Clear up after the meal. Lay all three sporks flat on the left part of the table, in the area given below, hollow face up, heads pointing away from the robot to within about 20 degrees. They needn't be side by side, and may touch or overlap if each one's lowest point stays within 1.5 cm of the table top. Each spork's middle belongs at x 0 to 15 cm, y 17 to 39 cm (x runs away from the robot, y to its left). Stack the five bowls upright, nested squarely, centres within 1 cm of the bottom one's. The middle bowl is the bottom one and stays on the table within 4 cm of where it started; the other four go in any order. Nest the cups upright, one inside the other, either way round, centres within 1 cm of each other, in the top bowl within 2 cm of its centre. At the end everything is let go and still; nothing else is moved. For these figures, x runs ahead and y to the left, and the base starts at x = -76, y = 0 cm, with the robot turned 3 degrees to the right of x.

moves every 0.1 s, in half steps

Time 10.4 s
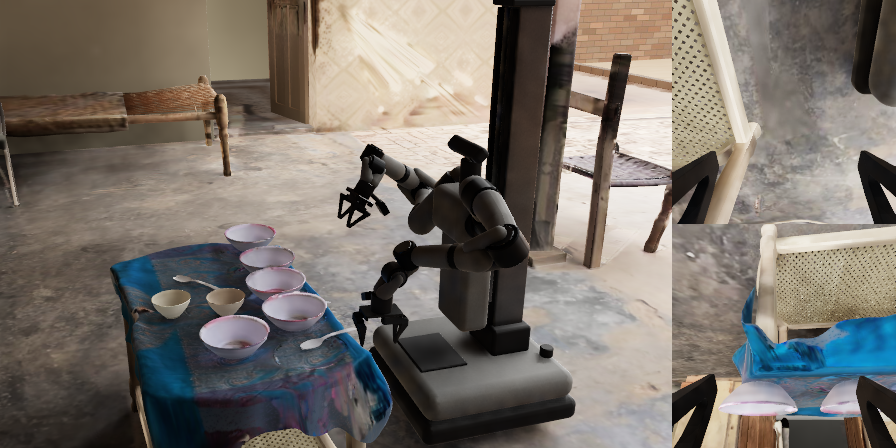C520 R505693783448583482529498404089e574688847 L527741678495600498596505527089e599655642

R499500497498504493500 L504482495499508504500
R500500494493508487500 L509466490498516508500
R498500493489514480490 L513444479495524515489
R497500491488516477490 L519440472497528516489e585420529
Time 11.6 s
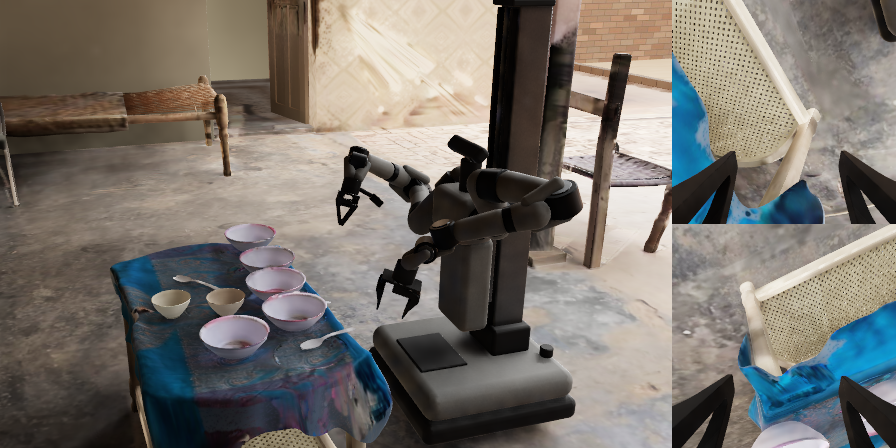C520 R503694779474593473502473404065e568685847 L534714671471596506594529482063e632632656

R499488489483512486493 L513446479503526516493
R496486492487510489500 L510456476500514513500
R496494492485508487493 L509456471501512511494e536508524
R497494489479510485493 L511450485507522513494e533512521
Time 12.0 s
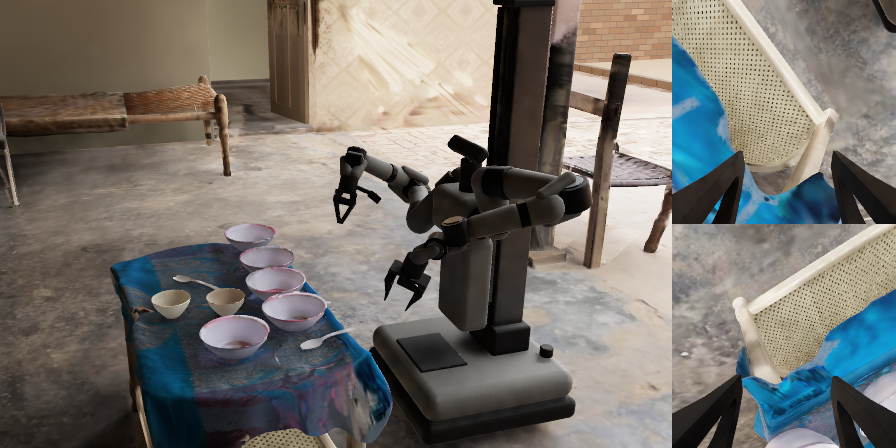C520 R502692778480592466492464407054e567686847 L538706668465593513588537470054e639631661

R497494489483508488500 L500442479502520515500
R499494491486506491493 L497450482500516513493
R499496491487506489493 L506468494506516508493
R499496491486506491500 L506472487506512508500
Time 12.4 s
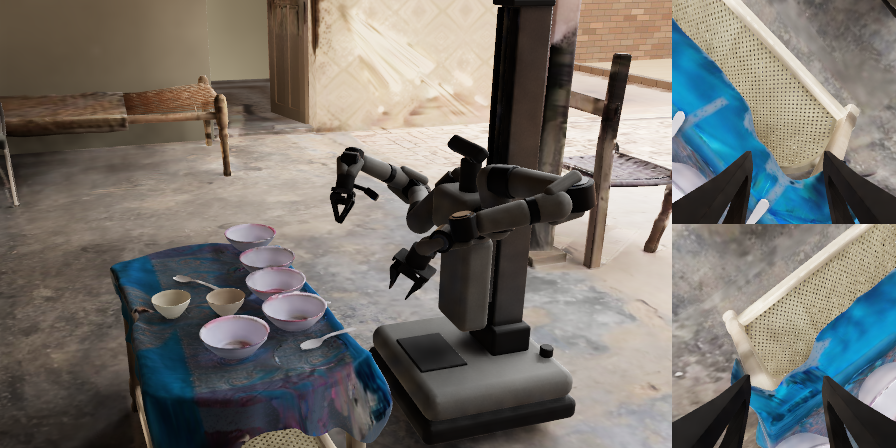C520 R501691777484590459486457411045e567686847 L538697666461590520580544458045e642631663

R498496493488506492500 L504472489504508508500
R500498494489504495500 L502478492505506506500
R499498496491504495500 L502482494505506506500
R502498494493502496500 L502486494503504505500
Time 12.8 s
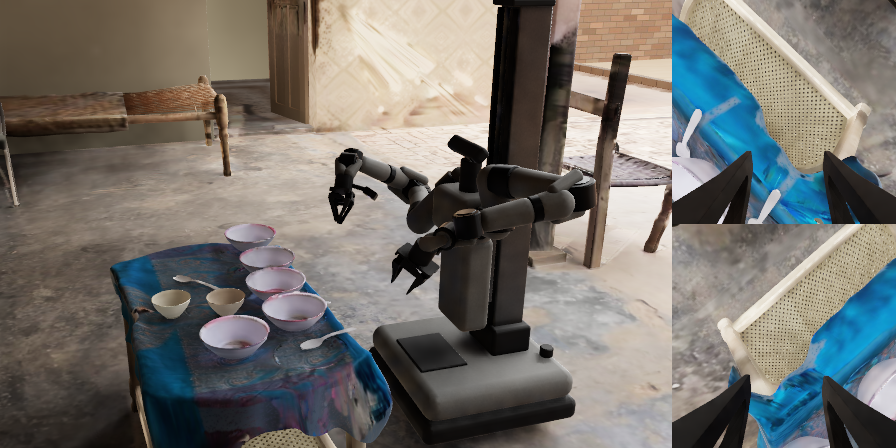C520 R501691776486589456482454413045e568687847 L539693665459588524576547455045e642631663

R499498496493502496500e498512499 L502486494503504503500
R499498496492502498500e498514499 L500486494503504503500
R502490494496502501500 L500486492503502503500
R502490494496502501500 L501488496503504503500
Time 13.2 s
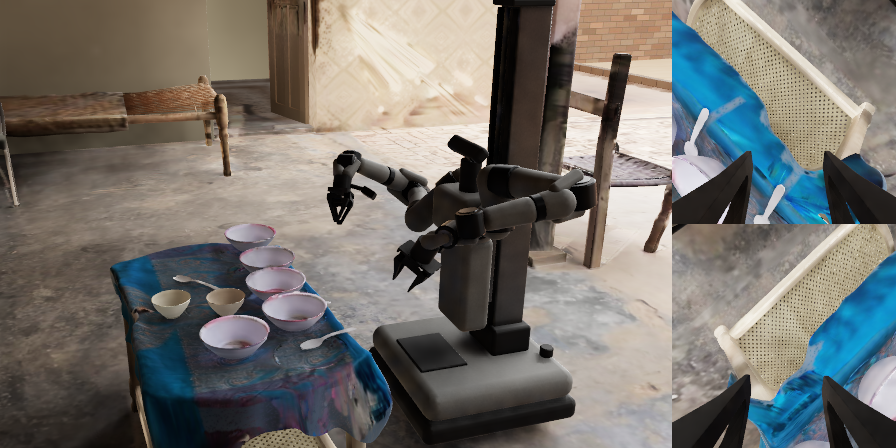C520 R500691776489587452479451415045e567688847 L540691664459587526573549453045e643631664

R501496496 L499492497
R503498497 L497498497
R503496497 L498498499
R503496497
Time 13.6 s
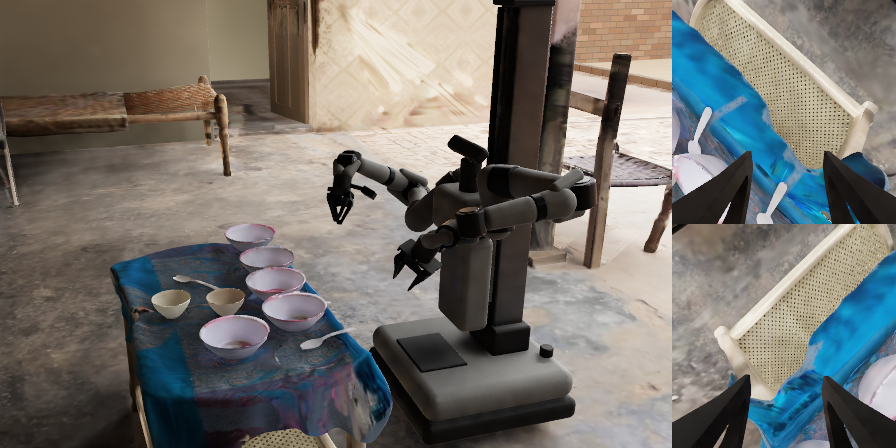C520 R500691776489587452478451416045e567688847 L540690663458587526573549452045e643631664

R501498496
hold
hold
B505501500
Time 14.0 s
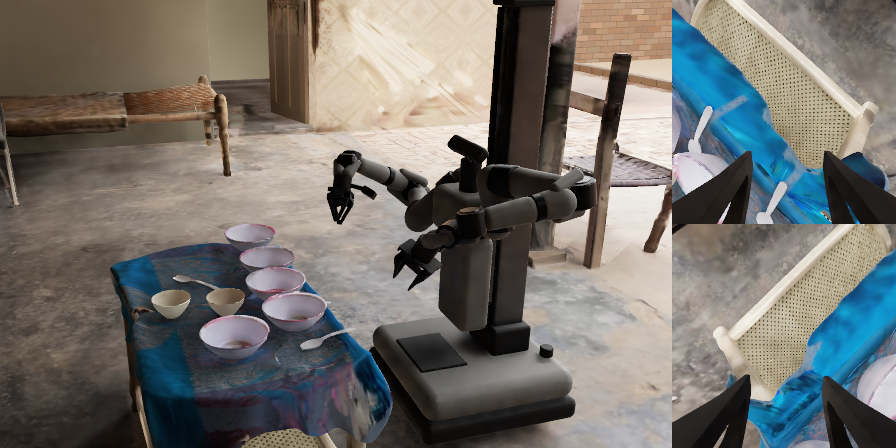C520 R500691775489587452478450416045e567688847 L540690663458587527573550453045e643631664

B510502500
B514503500
B518504500
B519504500
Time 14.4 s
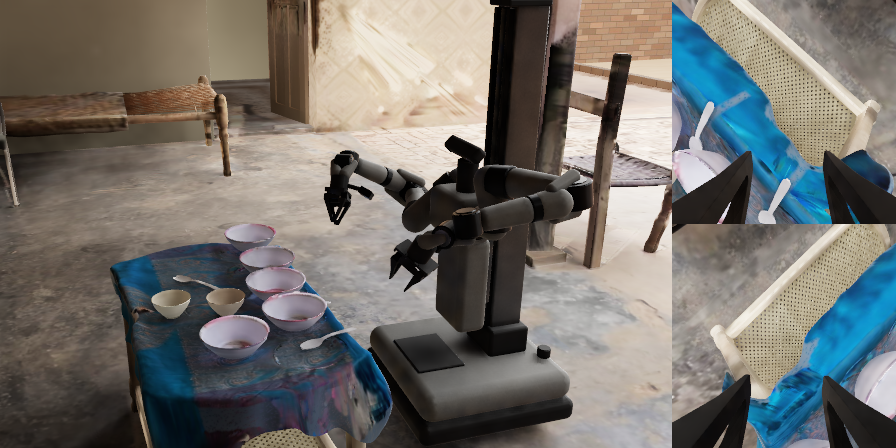C520 R498691774489587451479450416045e565688846 L537690662458587527573550453045e640631662

B519505500
B519505500
B519505500
B519505500
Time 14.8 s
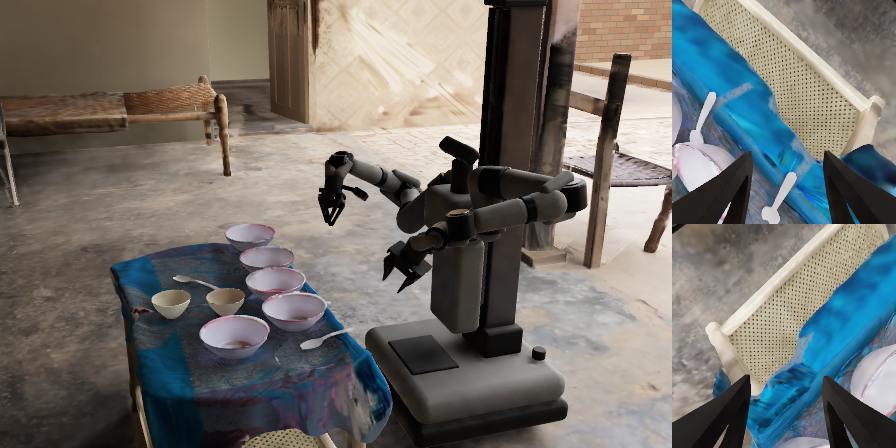C520 R493691772489587451479450416045e560688843 L533690659458587527573550453045e635631660

B519505500
B519505500
B519505500
B519505500
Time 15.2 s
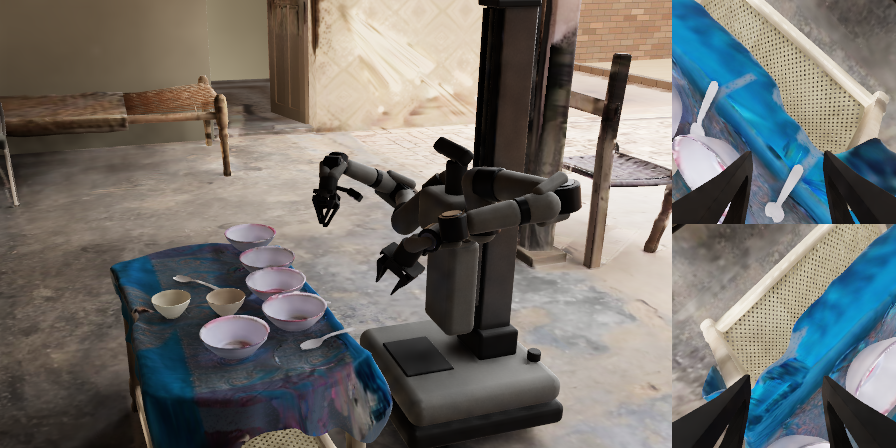C520 R489691769489587451479450416045e556688841 L529690657458587527573550453045e631631657

B519504500
B518504500
B518504500
B518505500
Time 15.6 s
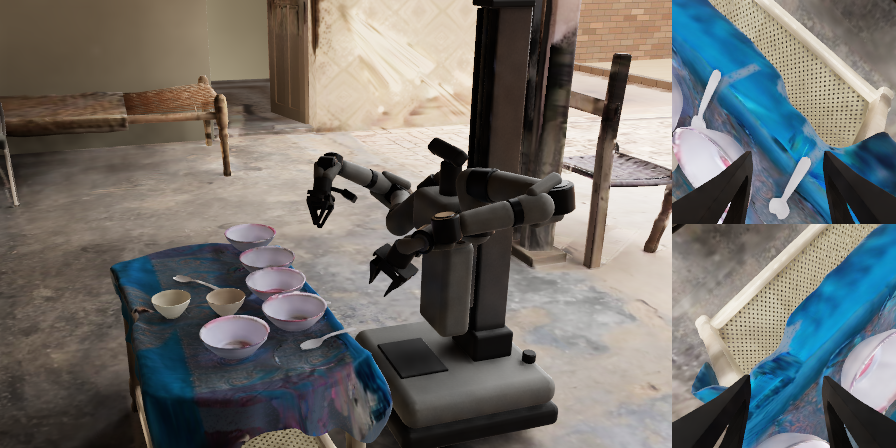C520 R485691767489587451479450416045e552688839 L525690655458587527573550453045e627631655

B519505500
B519505500
B519505500
B519505500
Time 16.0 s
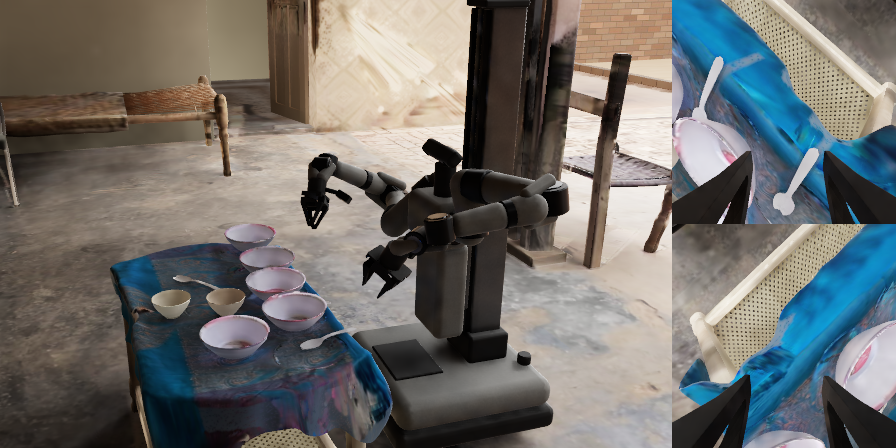C520 R481691765489587451479450416045e548688836 L521690653458587527573550453045e623631653

B519505500
B519505500
B519505500
B519505500
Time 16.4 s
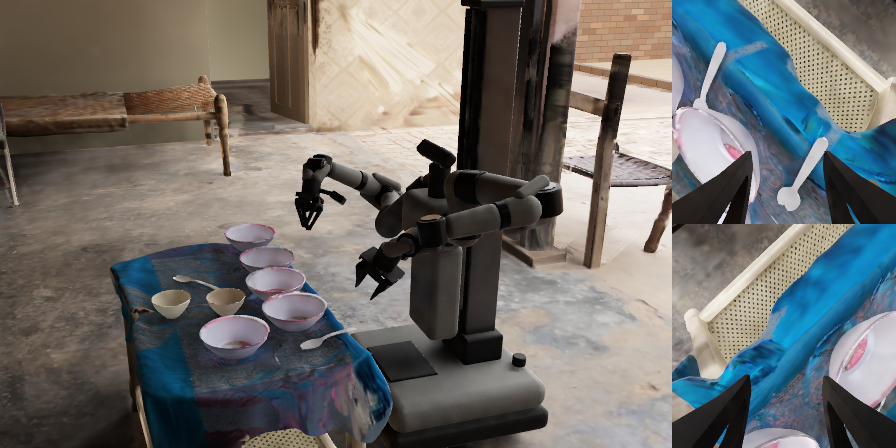C520 R476691762489587451479450416045e543688833 L516690650458587527573550453045e618631650

B519505500
B519505500
B519505500
B519505500
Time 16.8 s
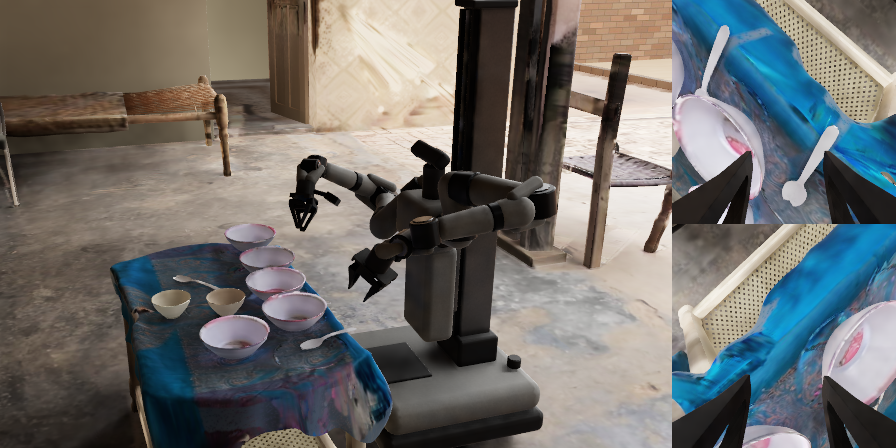C520 R472691759489587451479450416045e539688831 L512690647458587527573550453045e614631648

B519505500
B519505500
B519505500
B519505500
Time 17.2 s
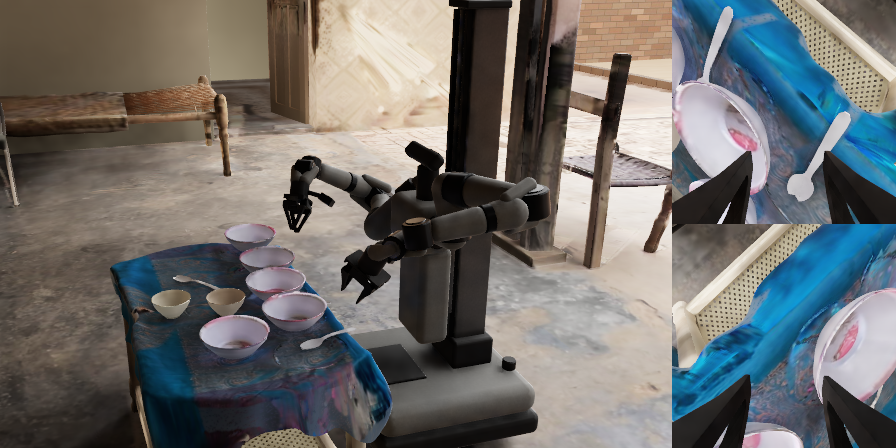C520 R468691757489587451479450416045e535688828 L507690645458587527573550453045e610631645

B519504500
B519504500
B519504500
B518505500
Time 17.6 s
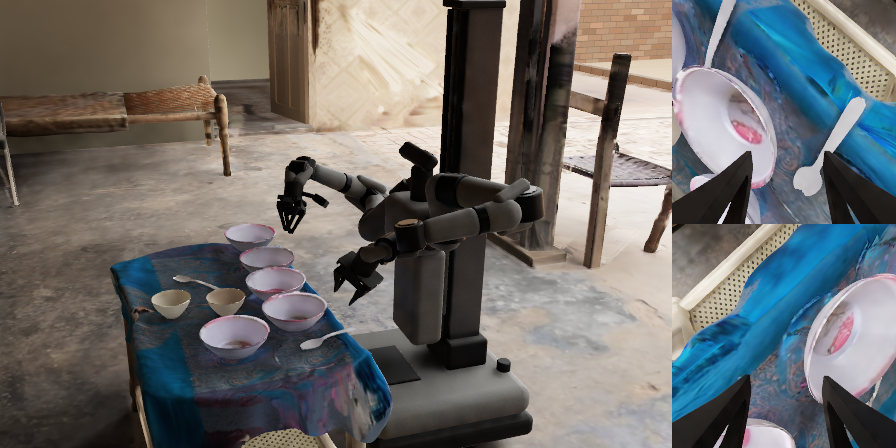C520 R464691755489587451479450416045e531688826 L503690643458587527573550453045e606631643

B518505500
B518505500
B519505500
B514504500
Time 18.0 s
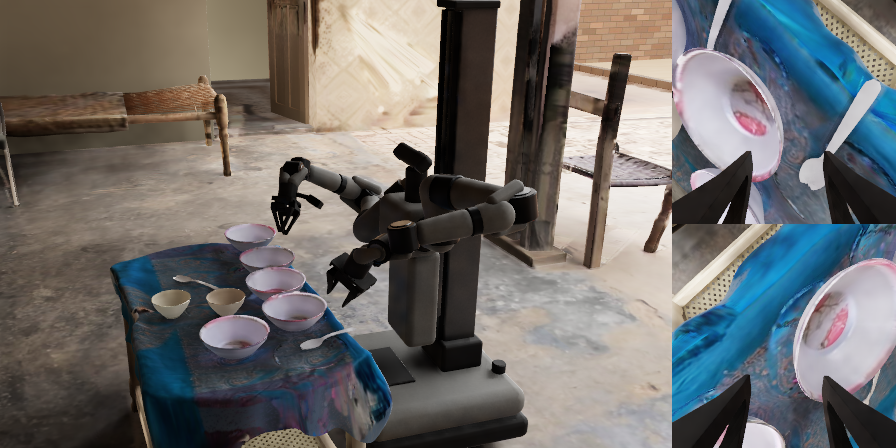C520 R459691752489587451479450416045e526688824 L499690640458587527573550453045e602631641

B510503500
B505502500
hold
hold
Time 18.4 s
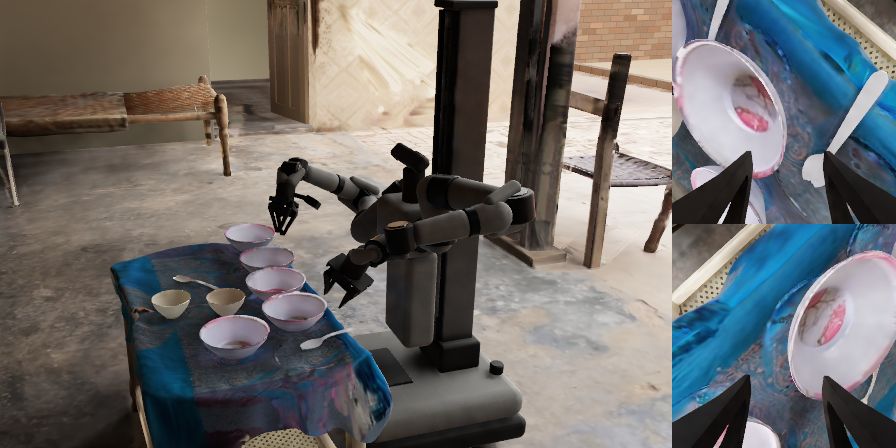C520 R458691751489587451479450416045e525688823 L498690639458587527573550453045e600631640

hold
R492514491
R485526481
R486536479502500501500
R490536478
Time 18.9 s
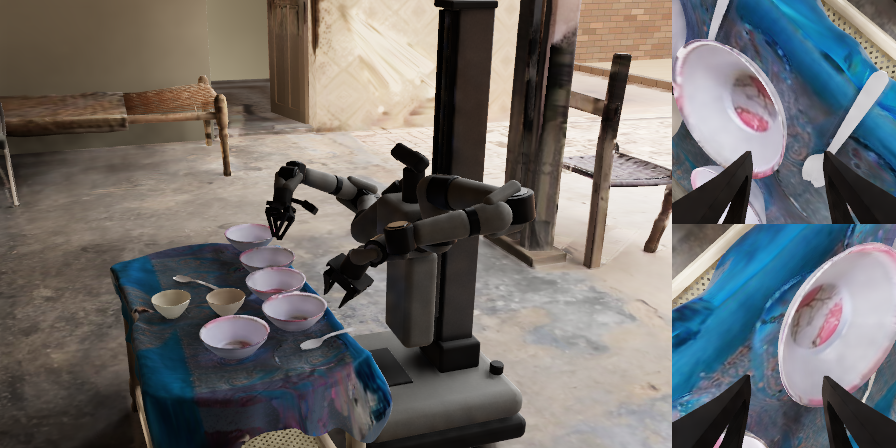C520 R456694748487586450479449417045e524687823 L498690639458587527573550453045e600631640

R493538483
R497538484
R497530489503500499483
R499526491503500499483
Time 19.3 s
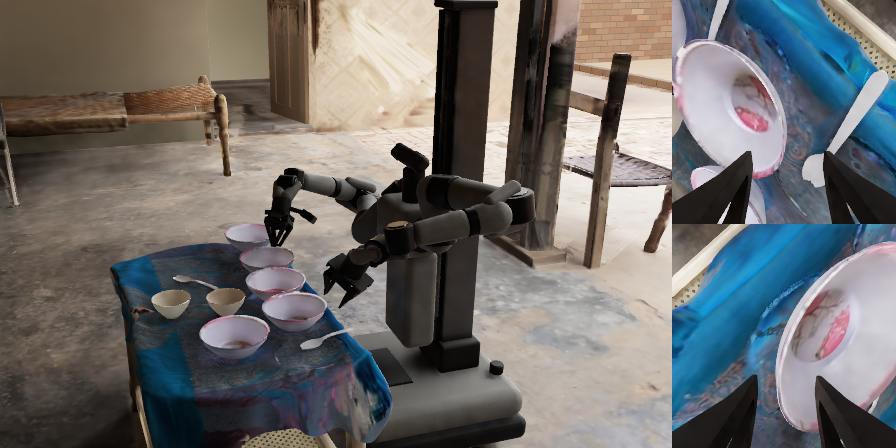C520 R455699745487586451480449416032e523687823 L498690639458587527573550453045e600631640

R499516496501500498464
R500510500501500498473
R499506502502500501488
R499506502
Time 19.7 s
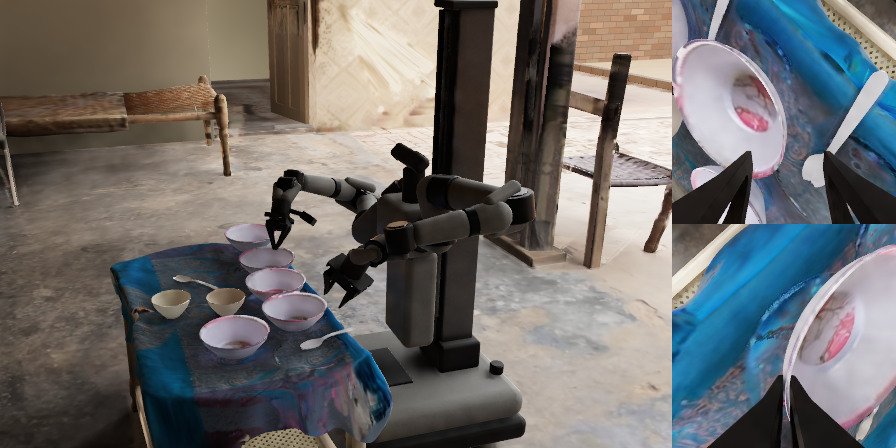C520 R455700744487586451479449416004e523687823 L498690639458587527573550453045e600631640

R499506502
R500504500
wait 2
R500486500
R500468500
R499432502
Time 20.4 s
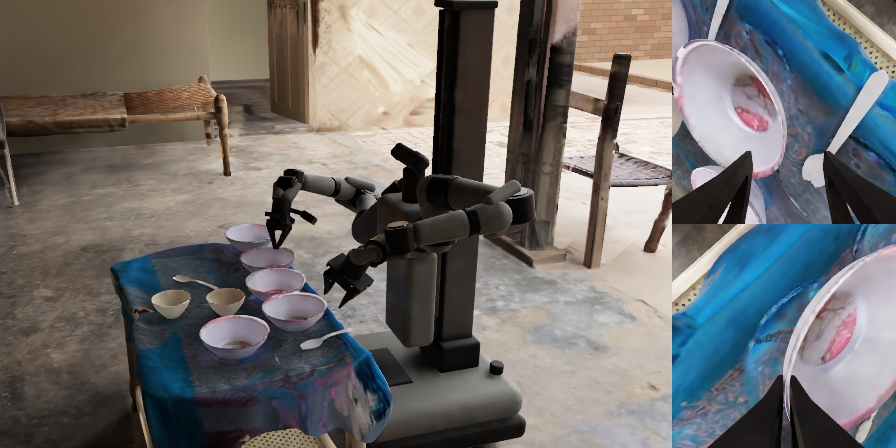C520 R456698744489587451479450416004e521685823 L498690639458587527573550453045e600631640

R497404503
R494410471499490504497
R498434439499480502497
R502466425500476500497
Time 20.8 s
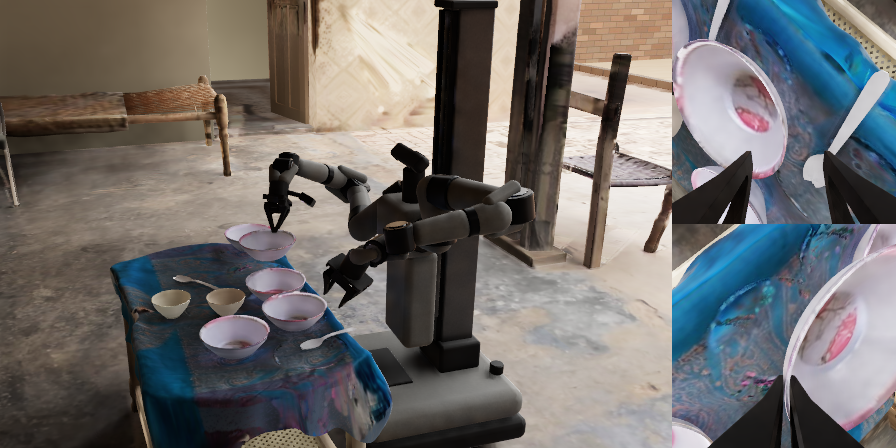C520 R455684737492587451486450414004e513676821 L497690639458587527573550453045e600631640

R500482425500476500497
R501492431500476500497
R501490431499476502497
R501490429499476502497
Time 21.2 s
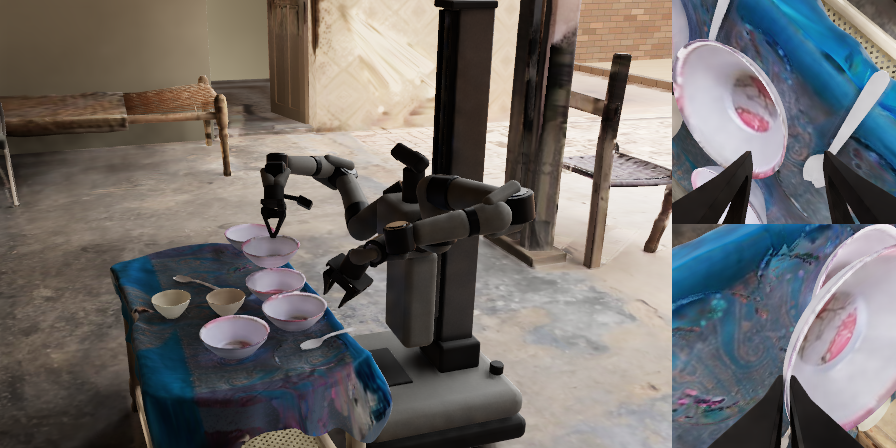C520 R456683724500587450499450413004e504665817 L497690639458587527573550453045e600631640

R501492431500478500497
R501498437500480500497
R499502449499484502497
R499504458499486502497
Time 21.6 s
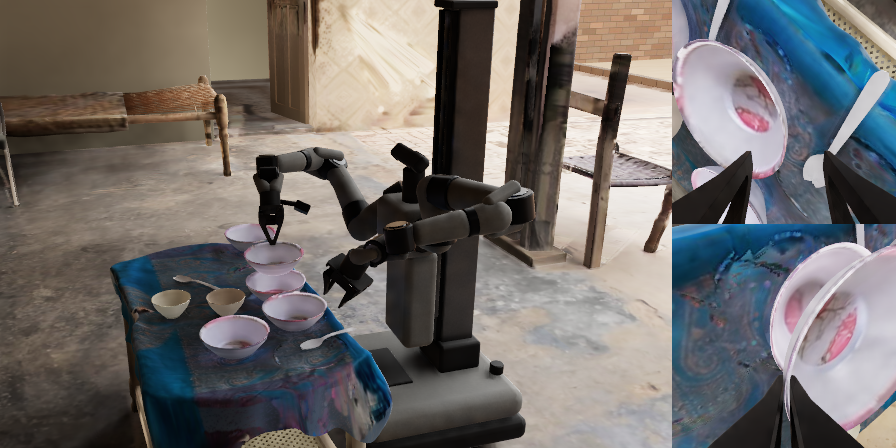C520 R456684710508587451513450414004e495654809 L497690639458587527573550453045e600631640

R497502468500490500497
R498502474500492500497
R498508487
R495512494
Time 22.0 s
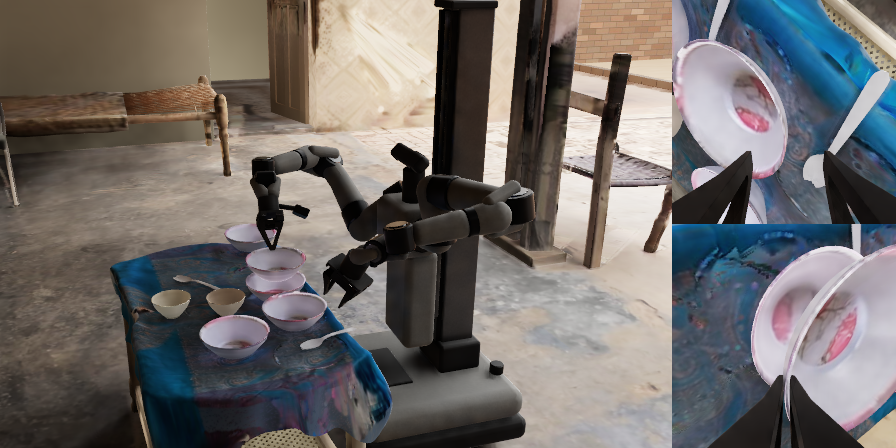C520 R456685706510587452518451415004e492650805 L497690639458587527573550453045e600631640

R496510499
R498508499
R498506499
R498506499
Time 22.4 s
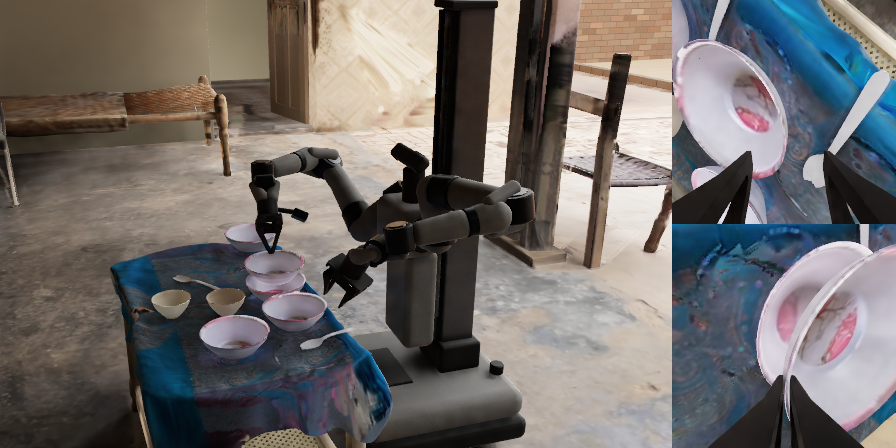C520 R456688706510587452517451415004e491652805 L497690639458587527573550453045e600631640

R501506498
hold
hold
R499494497
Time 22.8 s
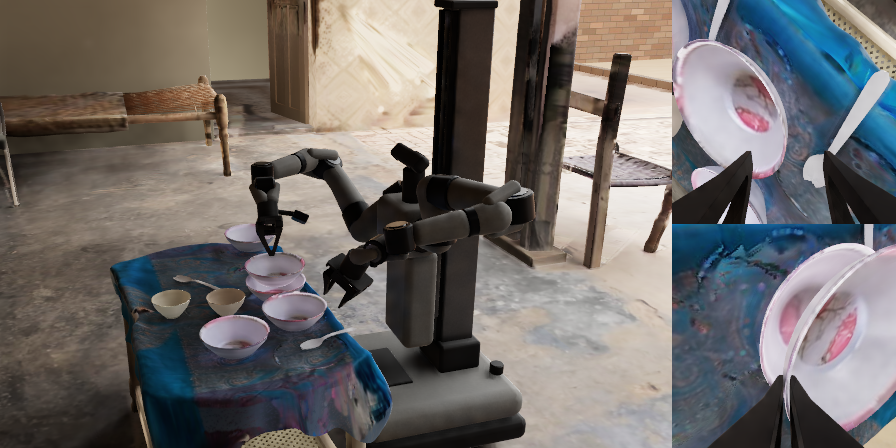C520 R456689706510587451518450415004e491652805 L497690639458587527573550453045e600631640

R499494497
R498496499
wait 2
R501514498
R501530498
R502536501
R502534501
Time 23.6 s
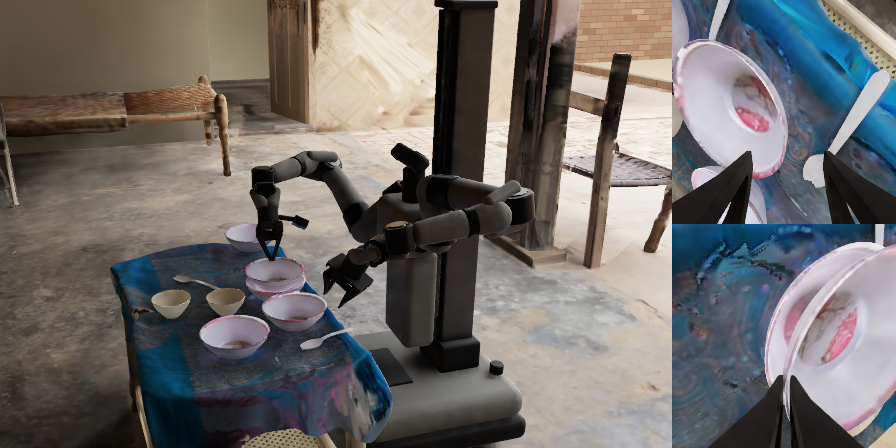C520 R456693706510587451518450415004e491654805 L497690639458587527573550453045e600631640

R501520498
R500512500e501488498
R502508501e501484498
R499504502
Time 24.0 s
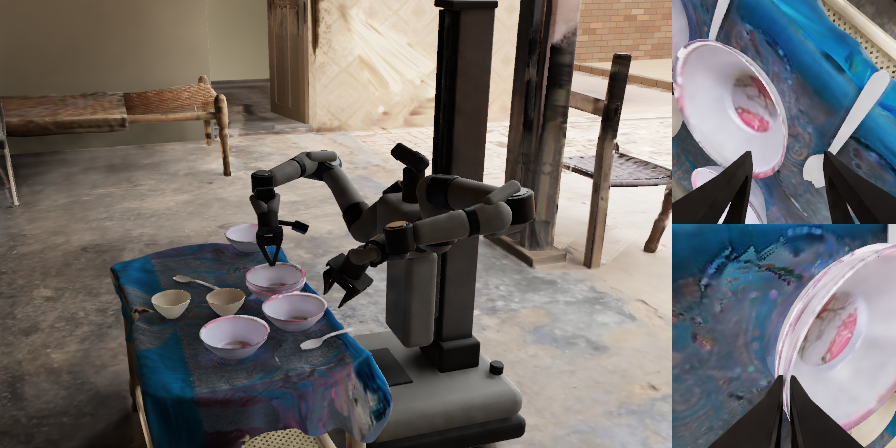C520 R456697706511587451517450415004e491653805 L497690639458587527573550453045e600631640

hold
hold
R500496500500500500529 L485514495
R500494500500500500529 L469526490
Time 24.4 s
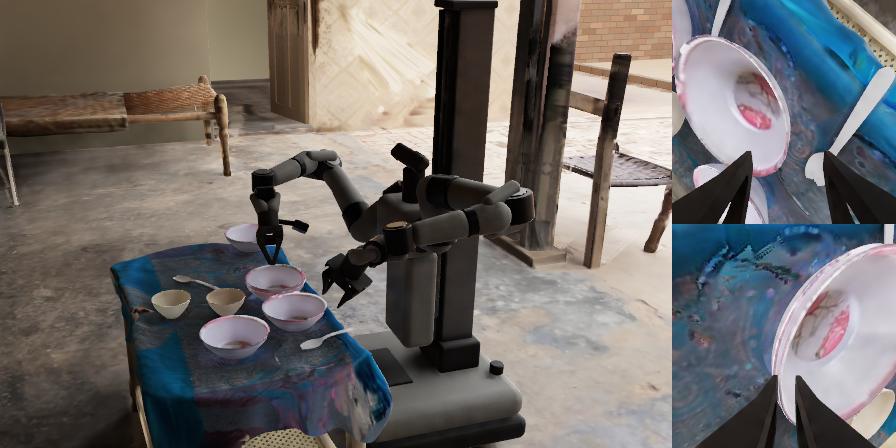C520 R456696705510587451518450415020e491653805 L496690639457586527572551453045e599631639

R499494502500500500521 L468536494
R499498502 L474540504
R496484511 L479538508
R496468520 L484538510
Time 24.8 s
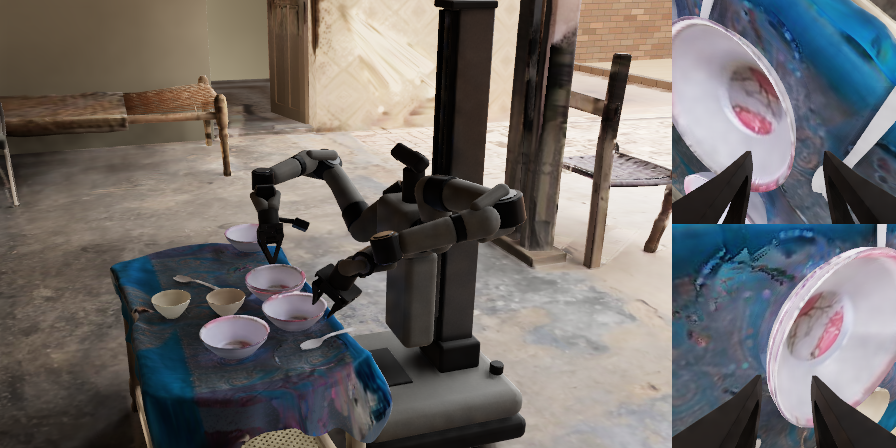C520 R456694706511586450518449416031e492653806 L490697639457586527572551453045e593631635

R491458543502508501500 L489528507500500500483
R489460562502516501500 L491520508500500500483
R495470557500516500500 L494514506500500500492
R500488559500522500500 L498508506500500500473
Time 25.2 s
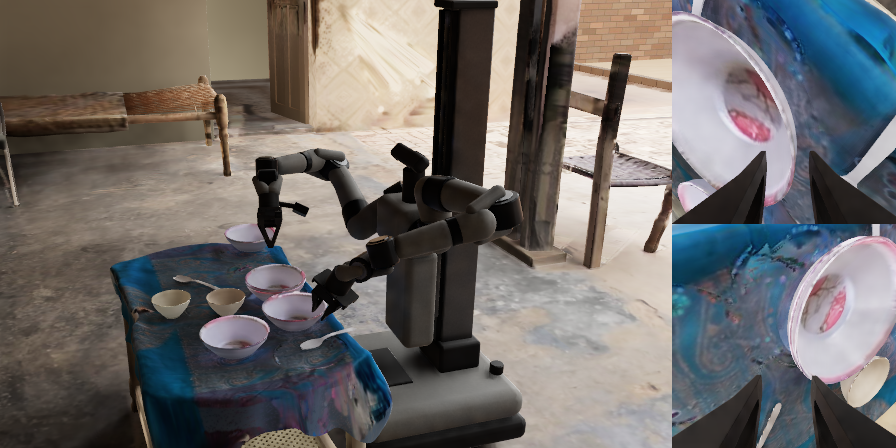C520 R455686715506586450512449415031e497655811 L489700639456586527572551454027e591631634

R501500570501530498500 L501506503499500497473
R501500557499524497500 L499506502499500497487
R499500556498524499500 L499504502
R502504566503528499500 L499504502
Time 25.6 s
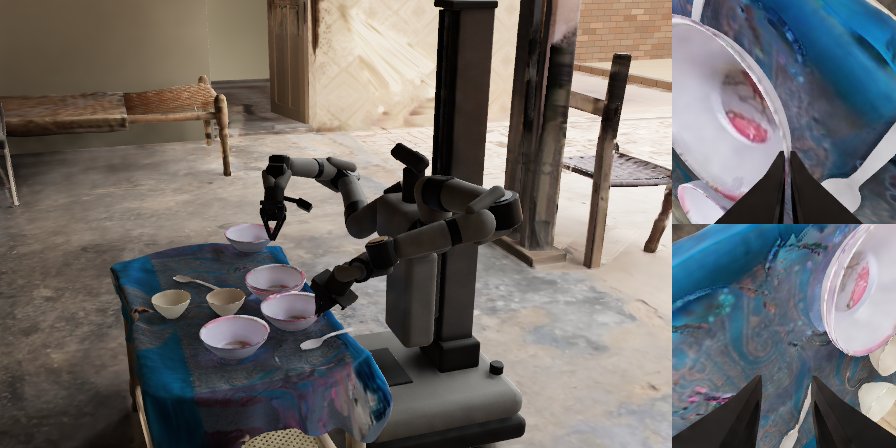C520 R454685726497586450497449414031e506667819 L488700640456586527572551454003e591631634

R502506559501524498500
R500506559499524497505 L502486501
R504508568501528498505 L502470501
R503508558501524498500 L500472500
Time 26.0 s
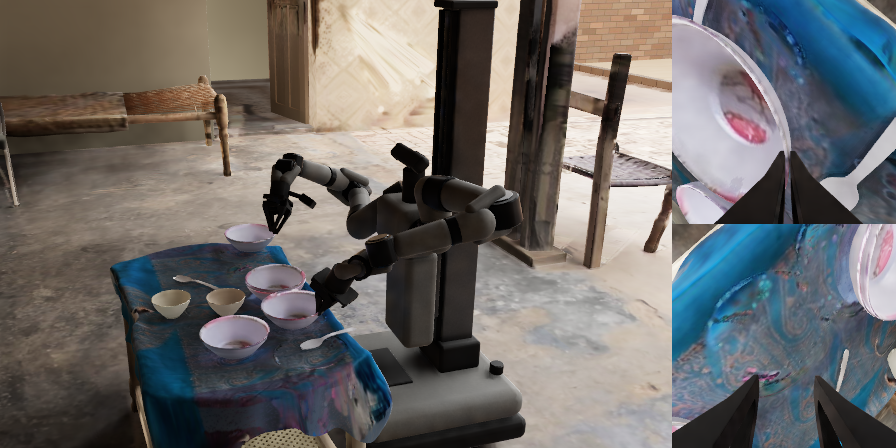C520 R454685740486586450479448417035e517681822 L489698640458587527573550454003e591631634

R502508553501522496500 L497450501
R503510558503524497500 L502432501
R502508561501526498500 L499422497
R501510563501526498500 L491436516499502504497
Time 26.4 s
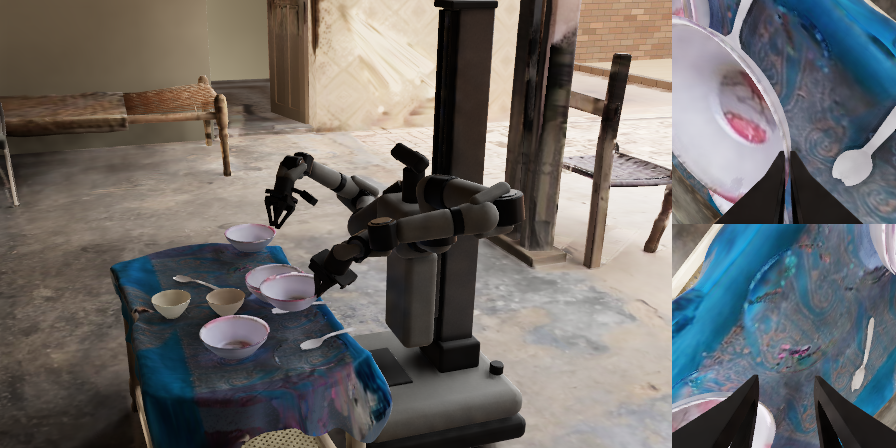C520 R454685751478586453465448422035e525689822 L488687641458587527573550453003e593630635

R503510566503528499500e551526499 L484446539499506502497
R502510559501526496500e546518500 L481454542499506502497
R500514559500524494505 L476474551499506502497
R501514563502526494505 L473492561500508500497
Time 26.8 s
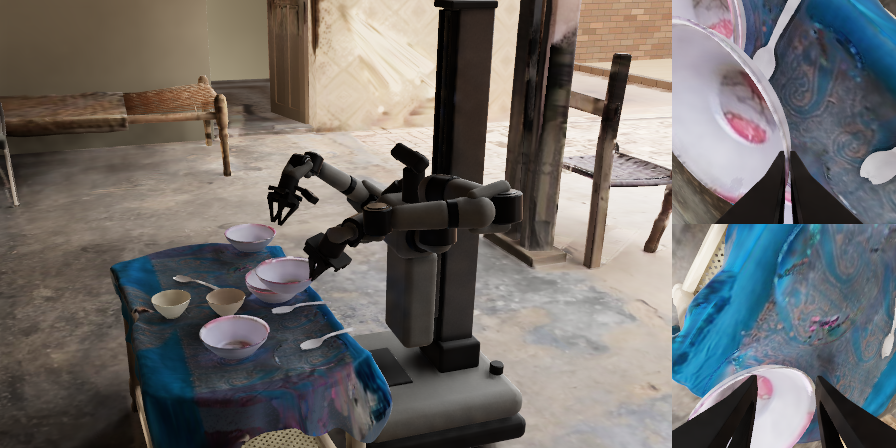C520 R455686762470586458452449429038e533693822 L484680649458587528571550451003e591629635

R503504566501528498500 L471496573500510500497
R503506566499526497500 L470494570499508502497
R503508566501526496500 L470492570499510502497
R501508565501528496500 L468492570501510503497
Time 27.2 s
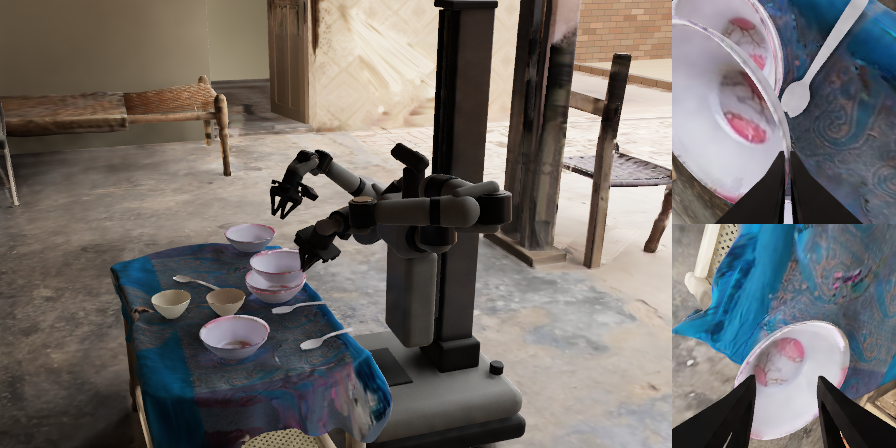C520 R454685773463585463442448437039e539696821 L479680662460587530569550447003e585629632

R502512559501524496500 L471498566501508503497
R504512554499522496500 L476504555500508500497
R505508545499520496500 L479502546499506502497
R503508537501514496500 L482500536
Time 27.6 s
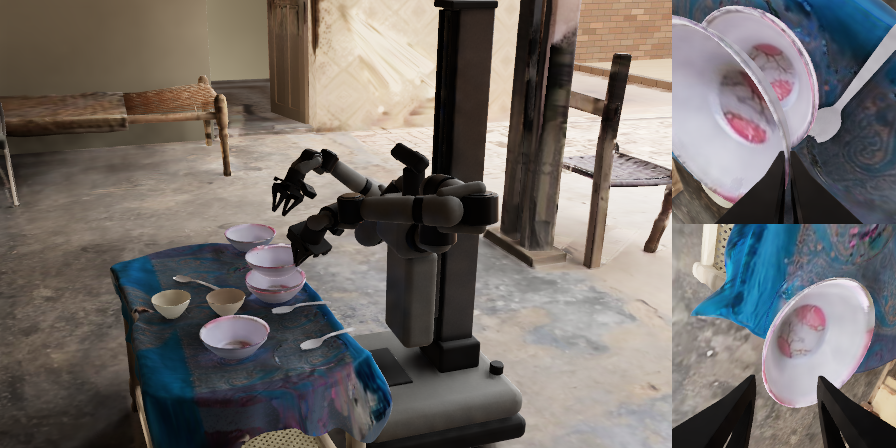C520 R454686783458585469432448448039e544697820 L474681673462587531567549444003e577629630

R503508530501510496500 L487500529501504503497
R500512521501508496500 L491506516
R498516512501506496500 L494510506
R498518508 L496514501
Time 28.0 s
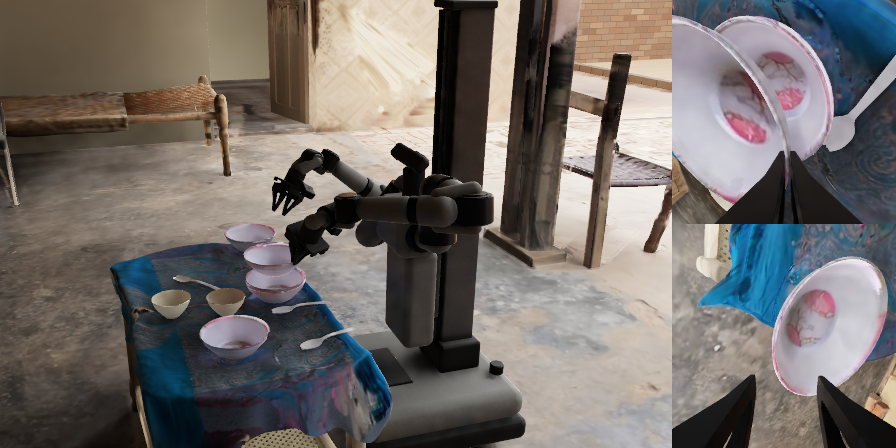C520 R454687786457586472430449450039e546697820 L473682676461587532565550443003e575629629

R498518506499504497500e496518492 L497512503
R497518503e494520492 L497512501
R497508501 L497510501
R498508506503502499500 L499512502
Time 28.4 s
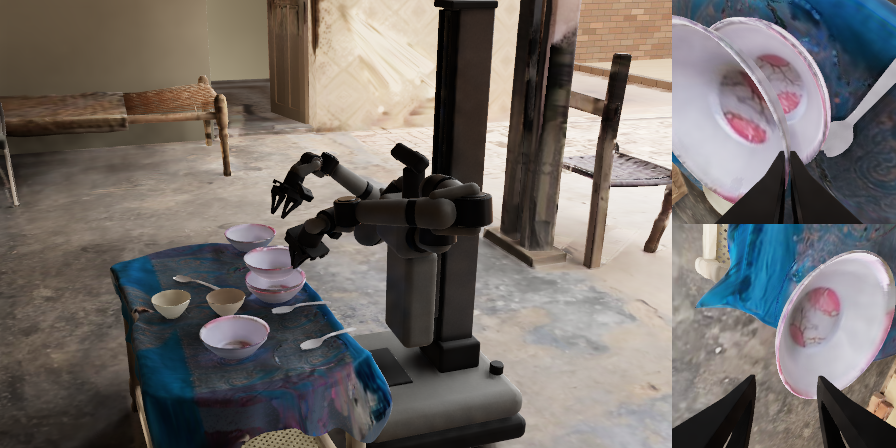C520 R453689787457586472429449452039e546700819 L473685676462587532565550443003e574629629

R499512504 L497508501
R500510500 L497504501
R502508501 Le498494508
R502508501 Le498492508
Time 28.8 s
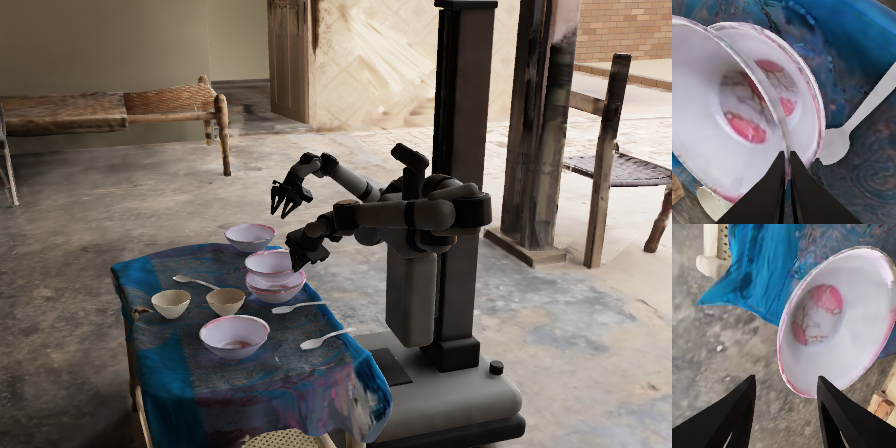C520 R453690787457586472428449452039e546700819 L473687677463587532566549443003e574629629

R502506501 L494490500
R502506501 L495490503
R502504501
R502504501
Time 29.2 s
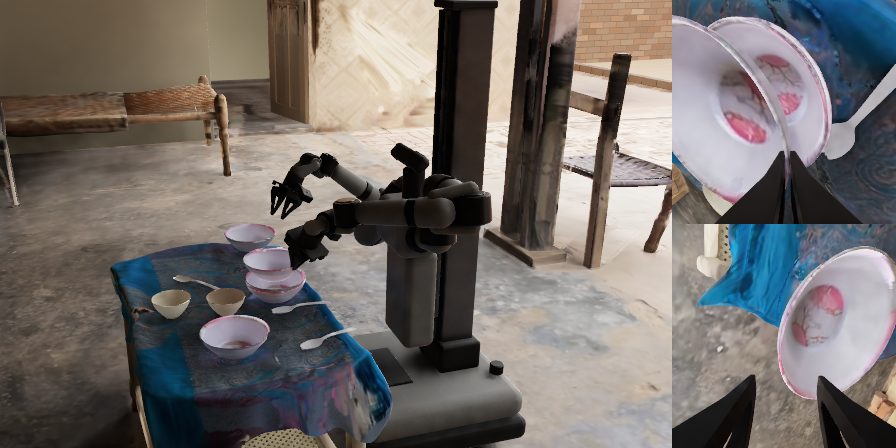C520 R453690787457586472428449452039e546700819 L472686677461586532565550443003e574629629

hold
hold
hold
hold
